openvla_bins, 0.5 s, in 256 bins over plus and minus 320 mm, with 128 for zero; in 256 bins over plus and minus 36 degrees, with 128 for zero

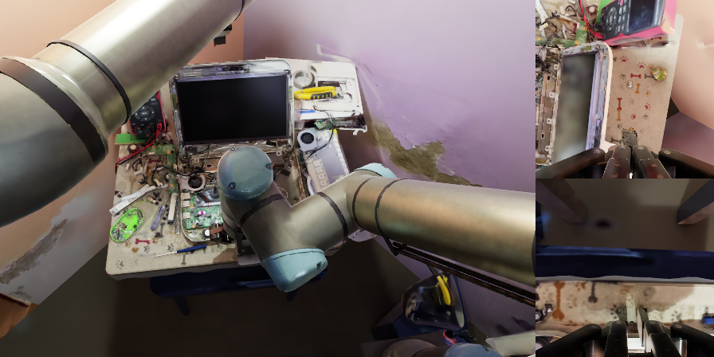R -50 129 776, -7 45 89, -98 11 -14, 13. L -96 -281 750, -8 45 89, -26 -87 42, 1. Camera 767, 8 -45 -89

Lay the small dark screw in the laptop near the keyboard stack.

128 128 126 128 128 128 0 128 128 128 128 128 128 1
